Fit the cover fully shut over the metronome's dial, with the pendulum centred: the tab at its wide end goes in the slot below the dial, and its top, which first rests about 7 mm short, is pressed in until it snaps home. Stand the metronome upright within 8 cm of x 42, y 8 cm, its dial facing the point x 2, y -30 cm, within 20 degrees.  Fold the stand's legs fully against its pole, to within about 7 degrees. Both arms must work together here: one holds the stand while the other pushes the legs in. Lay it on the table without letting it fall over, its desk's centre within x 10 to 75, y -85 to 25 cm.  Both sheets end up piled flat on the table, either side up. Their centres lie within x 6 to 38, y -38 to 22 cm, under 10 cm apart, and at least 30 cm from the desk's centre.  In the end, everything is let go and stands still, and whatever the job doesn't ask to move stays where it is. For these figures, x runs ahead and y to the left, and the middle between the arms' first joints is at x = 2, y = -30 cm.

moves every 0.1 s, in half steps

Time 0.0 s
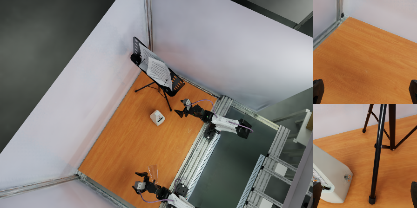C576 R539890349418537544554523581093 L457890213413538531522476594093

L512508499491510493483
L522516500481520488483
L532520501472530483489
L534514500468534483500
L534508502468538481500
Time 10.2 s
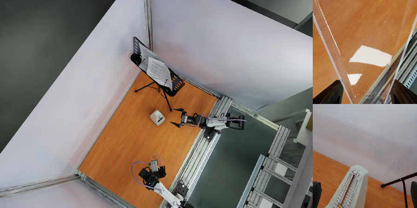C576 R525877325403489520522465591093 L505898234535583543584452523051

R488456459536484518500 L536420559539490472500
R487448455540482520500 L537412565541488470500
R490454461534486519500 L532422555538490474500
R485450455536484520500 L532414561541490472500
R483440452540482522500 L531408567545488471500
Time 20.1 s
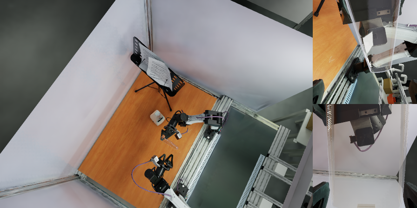C576 R510857281449476417532406507076 L517865256549521585545411496092

R515492547460522468500 L505478491
R513496549458524466500 L503476494
R514498553456524466500 L501480494
R516500553456522466500 L502486496
R518506556454522467500 L498498502500496504500
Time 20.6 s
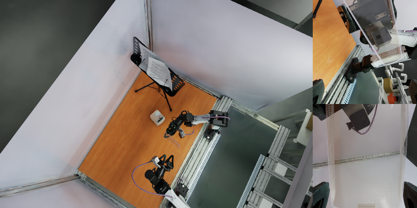C576 R514856288435471430515405525076 L517861255549520585547412494092

R522508558454520467500 L499506508499494506500
R526512560452520467500 L495518527498486518500
R531514561451520469500 L491530545495476531500
R535518563449518469500 L486544560492468539500
R537522565449516469500 L479554567490462541500
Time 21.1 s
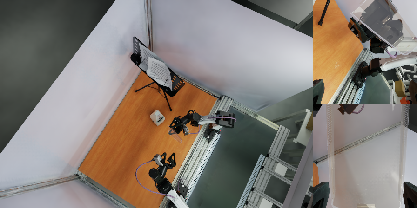C576 R521858297421468447502413548076 L519862259541527587559419497092

R541522566447516471500 L467558570490456543500
R543522564447516473500 L459558573493452545500
R544524560447514473500 L458562579495450547500
R542528558447514473500 L454566583497448547500
R538532556447514471500 L453570587497448549500
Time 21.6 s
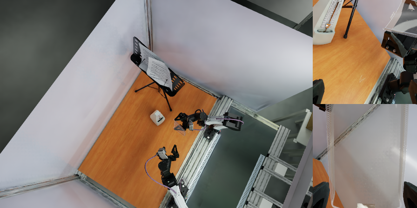C576 R530861307412467465498429571076 L519872272518539590577437512092

R536538555447514469500 L451566590501448550500
R522534542459510474500 L453544565504456540500
R518538540459510474500 L454540563506458540500
R516546541459510472500 L456536565508458539500
R514548535463508474500 L464532560508464535500
